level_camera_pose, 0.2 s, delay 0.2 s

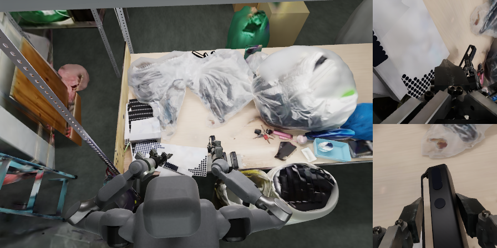R 187 1330 641, -2 59 81, 100 1 3, 42. L -81 1229 510, 51 67 54, 46 -74 49, 0. Camera 1395, 0 86 51, 100 0 0
R547833410498559581600501503042 L480807377551567554546426549000

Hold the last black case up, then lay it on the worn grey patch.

R538831402468559575592499539032 L484808378552567553547426548000
